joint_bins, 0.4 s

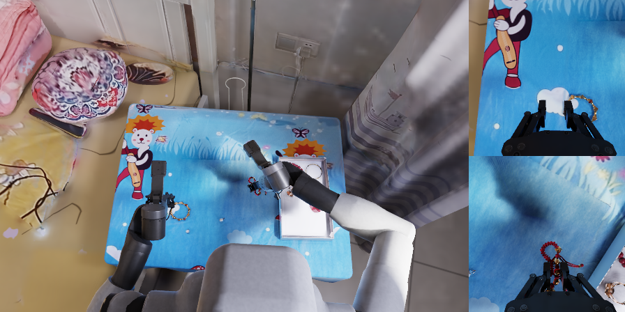R joints 58 26 -82 -87 107 52 -50, 444 -28 244, 27 17 -95, 54 -84 1, 13. L joints 15 27 6 -129 -70 64 62, 366 281 298, 55 15 -82, 8 -99 -13, 24. Camera 6 32 1410, 42 2 -91, 6 -100 1

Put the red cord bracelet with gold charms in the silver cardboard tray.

120 165 127 90 148 104 105 0 128 203 138 140 122 110 47 85
